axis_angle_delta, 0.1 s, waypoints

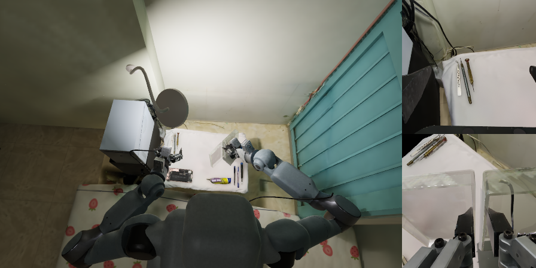R 462 -72 390, 42 55 -72, 75 -66 -7, 14. L 425 209 472, 82 -12 -56, -16 -99 -2, 101. Camera 35 45 1596, 38 1 -92, 6 -100 1

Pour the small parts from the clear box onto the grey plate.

right position: -0.2 0.0 -0.1; rotation: 0.94 0.31 0.16 0.4; gripper: 0.0
